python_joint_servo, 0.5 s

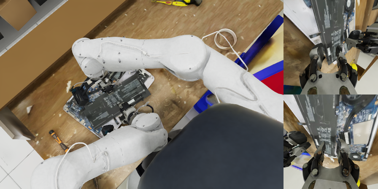R joints -4 -88 -17 -40 7 -41 77, 457 -46 55, -25 7 -97, 95 -18 -26, 36. L joints 0 -92 33 -99 -132 -17 75, 359 -30 58, 60 4 -80, 78 -26 57, 37. Camera 206 14 1002, 15 -15 -98, -70 -71 0
right.servo_j([-0.066, -1.539, -0.292, -0.693, 0.115, -0.712, 1.350])
right.gripper.move(0.036)
left.servo_j([0.006, -1.612, 0.573, -1.724, -2.304, -0.298, 1.317])
left.gripper.move(0.037)

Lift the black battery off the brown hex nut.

right.servo_j([-0.102, -1.581, -0.358, -0.618, 0.129, -0.737, 1.296])
left.servo_j([0.010, -1.658, 0.635, -1.650, -2.349, -0.310, 1.237])
left.gripper.move(0.036)
